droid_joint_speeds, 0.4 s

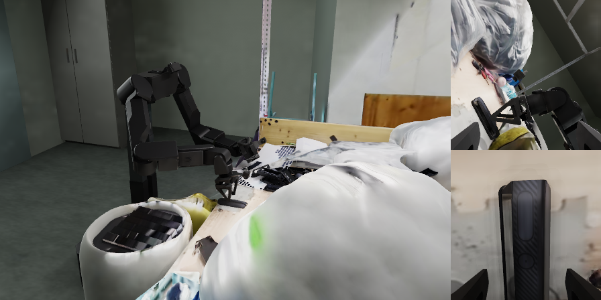R joints -41 41 51 -87 -56 -35 76, 489 -300 41, 22 -1 -97, -2 -100 0, 57. L joints 19 -11 -24 72 96 -31 -37, 483 11 130, 45 -86 25, -49 0 87, 72. Camera 984 -1733 795, -32 88 -34, 94 34 0

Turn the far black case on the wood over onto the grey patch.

[-0.31, -0.25, 0.29, 0.14, 0.00, -0.25, -0.02, 0.42, 0.00, 0.00, 0.00, 0.00, 0.00, 0.00, 0.00, 0.28]
